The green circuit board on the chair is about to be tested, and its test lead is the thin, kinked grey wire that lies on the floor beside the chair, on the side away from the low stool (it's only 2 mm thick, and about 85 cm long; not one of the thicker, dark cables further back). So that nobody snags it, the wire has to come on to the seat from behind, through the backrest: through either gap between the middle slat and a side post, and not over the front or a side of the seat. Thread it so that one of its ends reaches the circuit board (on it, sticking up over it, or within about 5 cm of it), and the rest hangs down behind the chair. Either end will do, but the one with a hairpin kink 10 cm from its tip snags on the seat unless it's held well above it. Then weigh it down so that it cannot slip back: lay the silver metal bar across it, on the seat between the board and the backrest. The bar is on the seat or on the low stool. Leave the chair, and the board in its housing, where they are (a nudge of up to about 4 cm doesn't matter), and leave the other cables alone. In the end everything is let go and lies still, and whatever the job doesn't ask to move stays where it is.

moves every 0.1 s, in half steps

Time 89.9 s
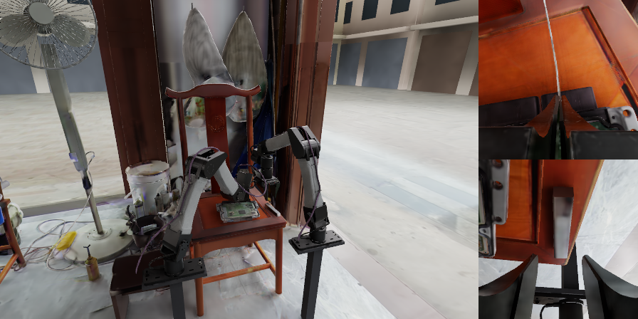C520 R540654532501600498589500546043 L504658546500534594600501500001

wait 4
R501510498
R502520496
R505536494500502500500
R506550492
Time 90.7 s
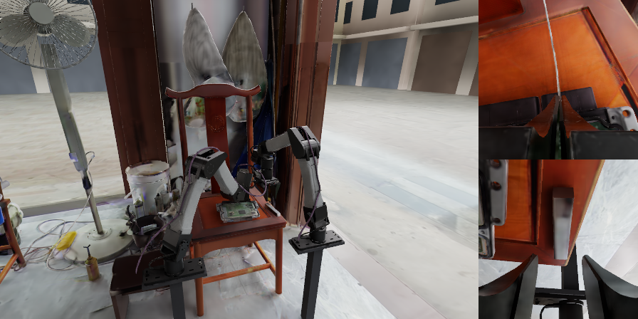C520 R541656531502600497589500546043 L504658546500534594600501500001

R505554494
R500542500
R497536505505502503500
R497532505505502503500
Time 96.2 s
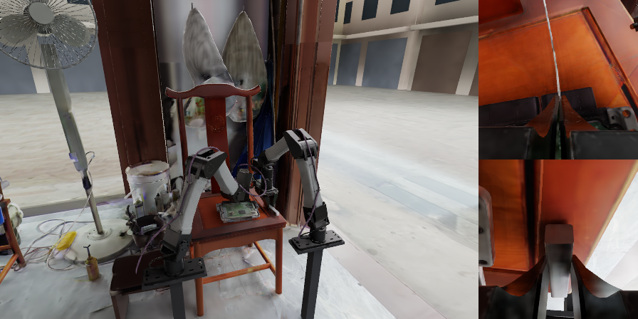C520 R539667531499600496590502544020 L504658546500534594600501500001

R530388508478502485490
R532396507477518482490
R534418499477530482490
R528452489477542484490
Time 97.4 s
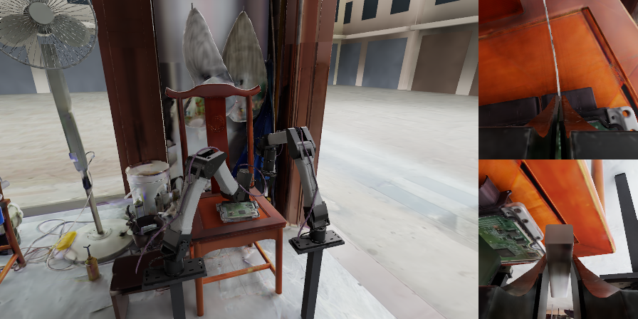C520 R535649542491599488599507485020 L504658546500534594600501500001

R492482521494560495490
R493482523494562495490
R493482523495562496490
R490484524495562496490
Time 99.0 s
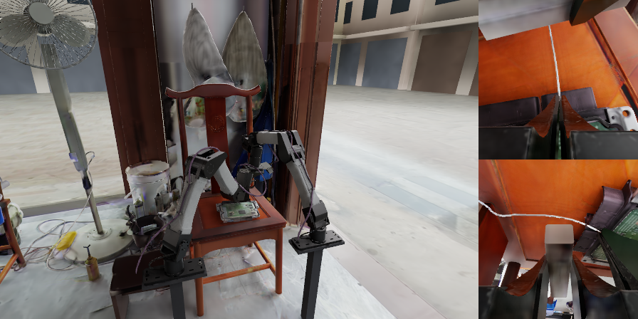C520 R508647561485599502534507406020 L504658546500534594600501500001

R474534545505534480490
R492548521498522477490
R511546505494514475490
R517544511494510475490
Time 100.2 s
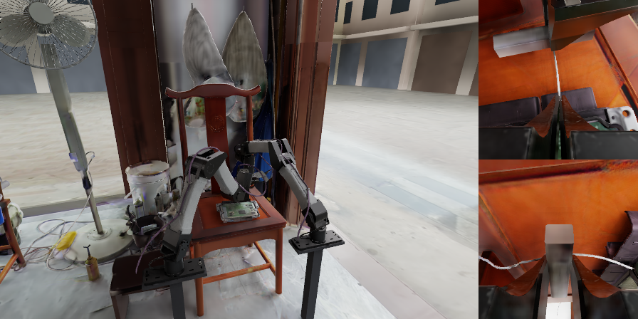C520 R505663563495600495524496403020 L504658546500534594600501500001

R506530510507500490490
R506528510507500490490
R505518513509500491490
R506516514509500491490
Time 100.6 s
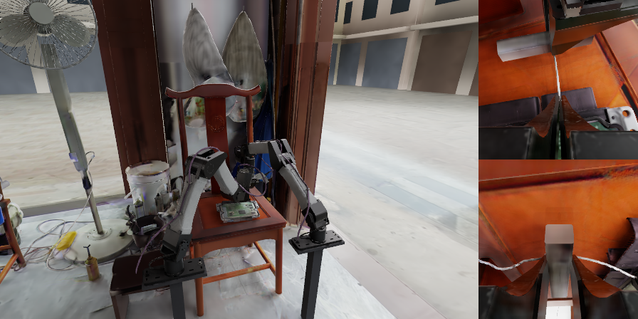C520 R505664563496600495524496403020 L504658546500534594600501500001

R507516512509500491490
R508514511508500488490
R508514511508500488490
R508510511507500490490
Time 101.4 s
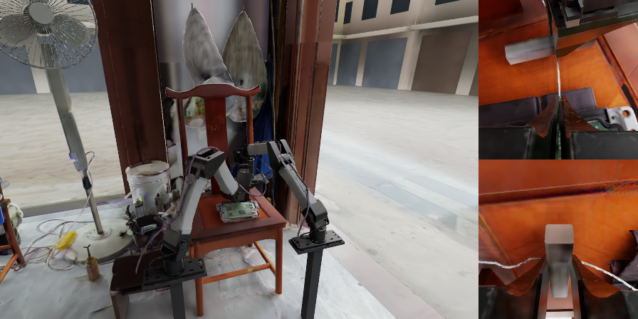C520 R506667564500600497524497403020 L504658546500534594600501500001

R497494505
R496492505
R497492501
R498496499
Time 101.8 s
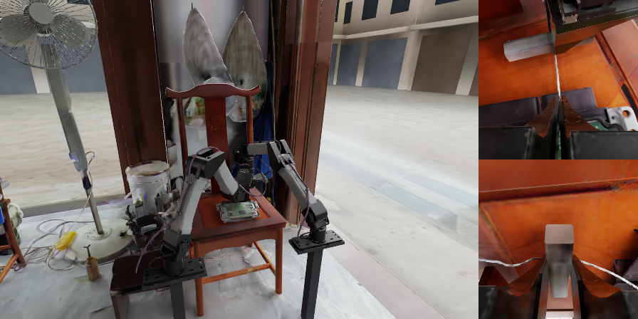C520 R506667565500600498524498403020 L504658546500534594600501500001

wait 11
R505506498
R507510499
R507514499
R507518499
R507522499
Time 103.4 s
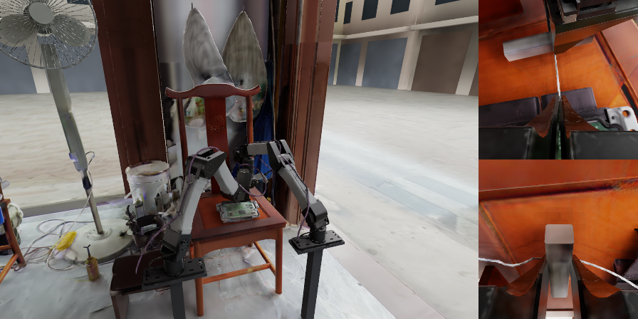C520 R506667565500600498524498403020 L504658546500534594600501500001

R507526499
R506526501
R505526504
R504524506
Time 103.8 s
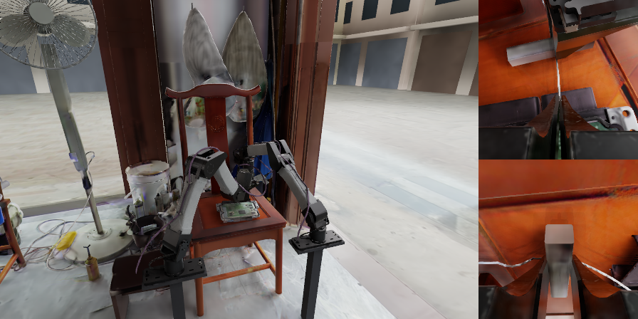C520 R506668564501600497524497403020 L504658546500534594600501500001

R504526506
R505530504
R505530504
R505530504
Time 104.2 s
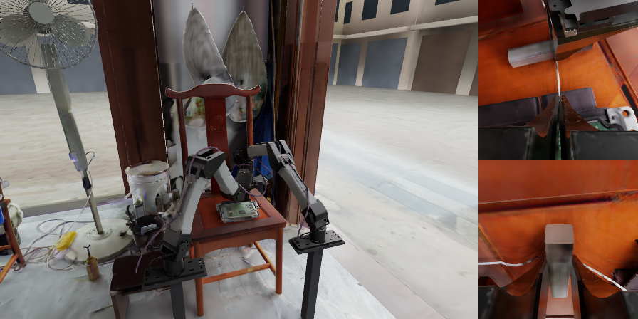C520 R506670564501600498524498403020 L504658546500534594600501500001

R505530504
R505532503
R505536503
R500500500
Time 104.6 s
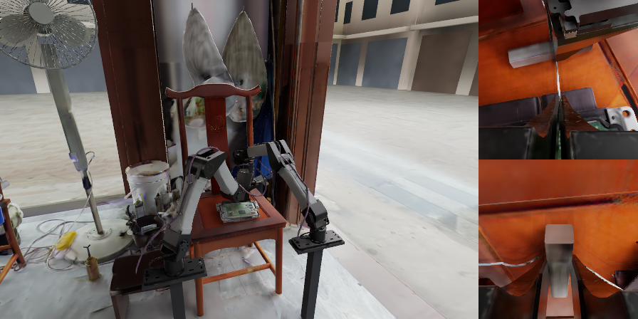C520 R506670564500600498524498403020 L504658546500534594600501500001

hold
hold
hold
hold
R500502500500500500514
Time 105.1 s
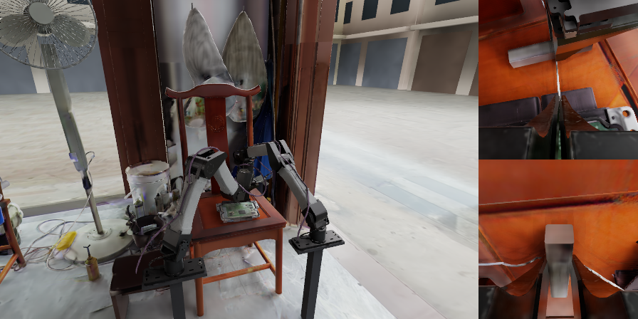C520 R506670564500600498524498403021 L504658546500534594600501500001

R500502500500500500513
R500502500500500500511
R504504497
R504504497
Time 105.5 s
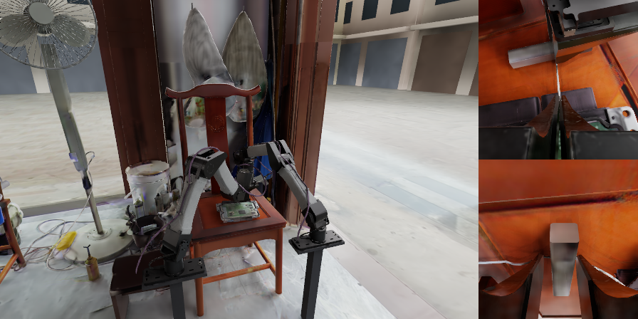C520 R506670565500600499523499403032 L504658546500534594600501500001

R504504497
R502492496
R502482496
R504462497 L500500500500500500527
R504440497 L500500500500500500527
R513422491502500501500 L500500500500500500518
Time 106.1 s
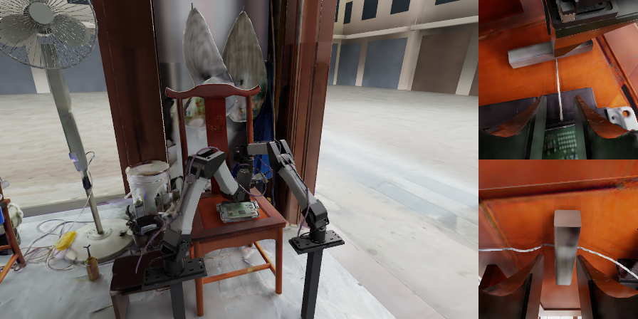C520 R505666566499600499523500403032 L504658546500534594600501500027

R529414481503500499500
R530430479
R548424475510500503506 L501488494
R564428469515500505506 L499476488
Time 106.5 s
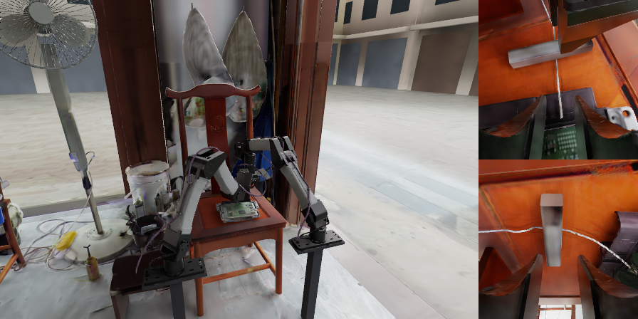C520 R509659560500600498524498403036 L504658546500534594600501500027

R556444476515498505500 L500476487
R553438501526498511500 L499456475
R556442509532498511500 L499446462
R551458505525498508500 L499460462
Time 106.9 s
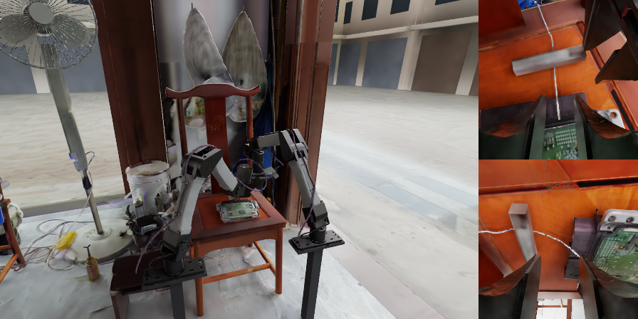C520 R517653554499600501523502403037 L505651545501532595600500499027

R547452509530498508500 L495462451489500504505
R542452514531498509500 L488474443479498506505
R543460508526498506500 L484478437472498507500
R535460515523498507500 L488474438471498506500
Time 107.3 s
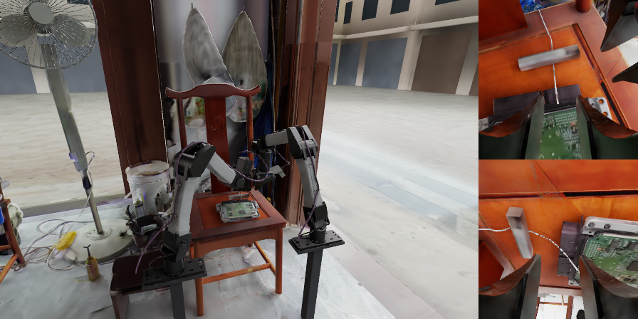C520 R524649551496600508523509403037 L505641539502535594600499498031

R525466521522498506500 L492476449473498505500
R518476518516498503500 L494492462478498505500
R512480517514498503500 L493504463479498506500
R509480518514498503500 L493506463479498506500
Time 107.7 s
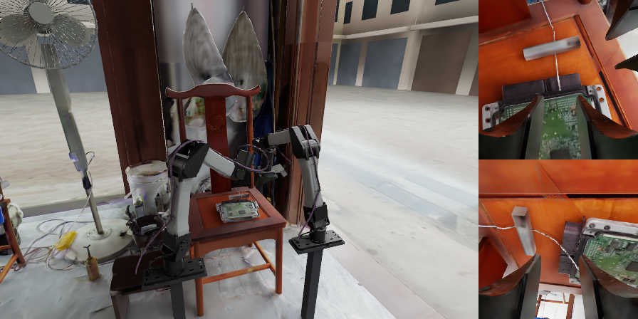C520 R526648551494599512523513404037 L505636534501543590600500499031

R509480518514500503500 L496498467482500505500
R509478518513500502500 L499486470487500500500
R509476518513500502500 L499486475489500499500
R510478516513500502500 L501490476489500499500
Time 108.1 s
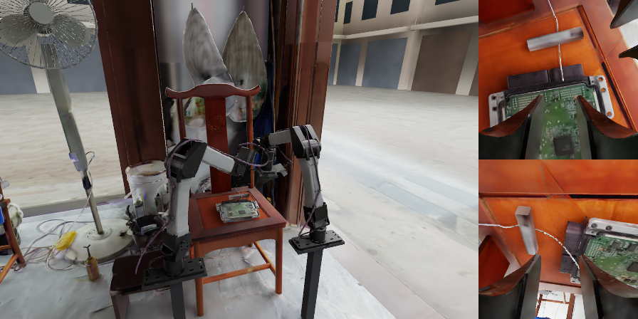C520 R526647552494599513523514404037 L504634532500547588600501500031

R507486512508500502500 L503492475488500501500
R504496506 L504492473488502501500
R499504502 L502492477491502500500
R498506499 L501496480494502499500
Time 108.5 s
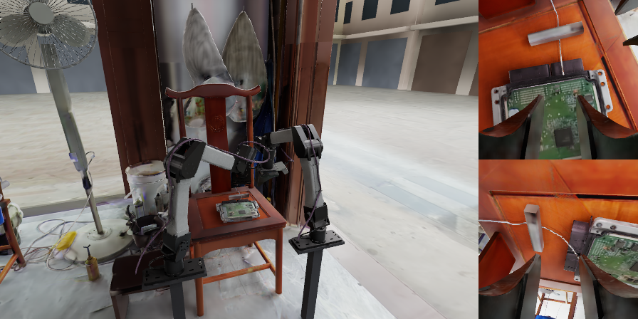C520 R527644553493598517523518405037 L504632530499550586600502500031

R498506499 L503498486
R498506499 L504500487
R498506499 L503500488
R498506499 L505498489
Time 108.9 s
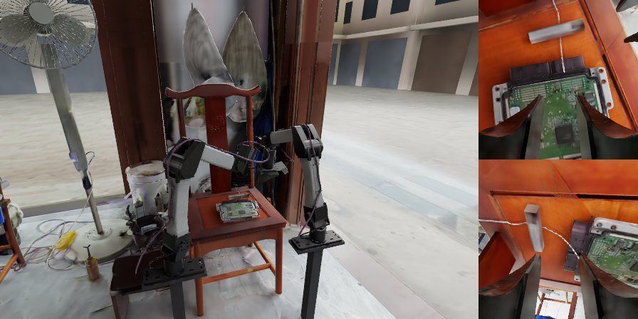C520 R527644553493598517523519405037 L504632529499551586600502500031

R498506499 L504498491
R500506500 L504498493
R498506499
R498506499
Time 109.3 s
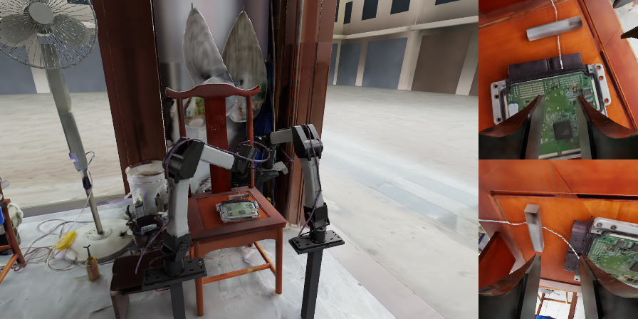C520 R527644553493598517523519405037 L504632528500552585600501499031

R500506500
R500506500
R498506499
R498504499
hold
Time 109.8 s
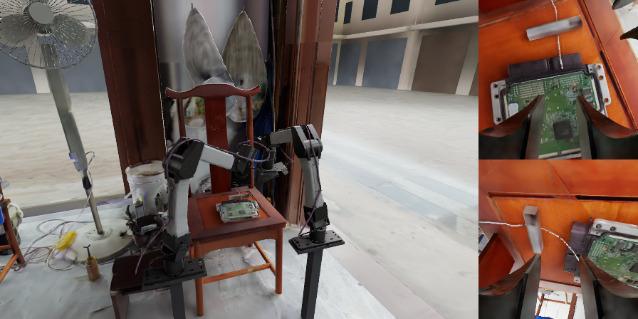C520 R527645553494598517523518404037 L504632528500552585600501499031

hold
hold
hold
hold
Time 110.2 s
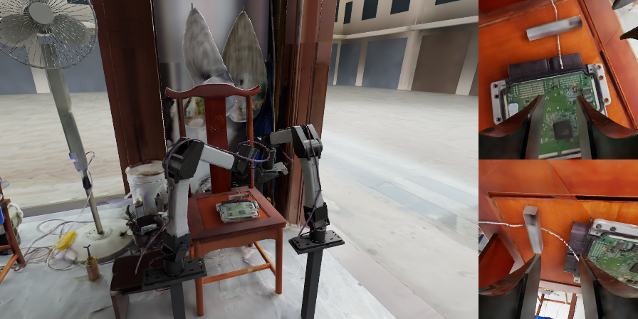C520 R527645553494598517523518404037 L504632528500552585600501499031

hold
hold
hold
hold
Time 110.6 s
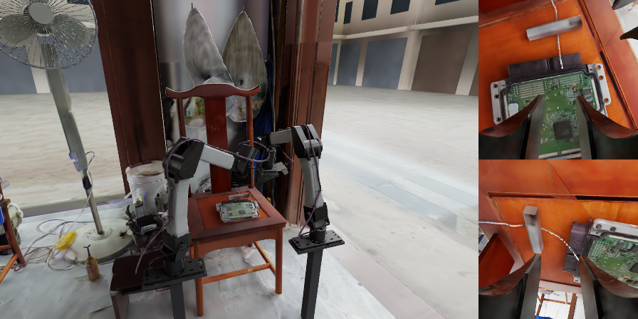C520 R527645553494598517523518404037 L504632528500552585600501499031

hold
hold
hold
hold
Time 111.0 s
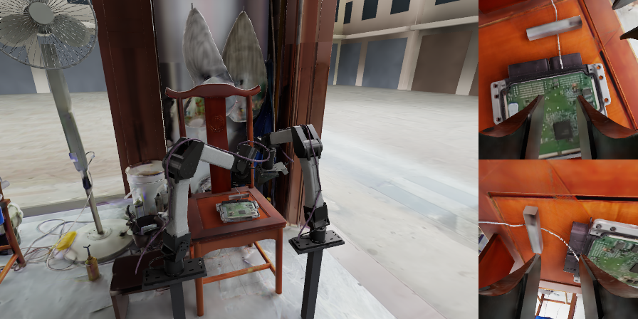C520 R527645553494598517523518404037 L504632528500552585600501499031

done
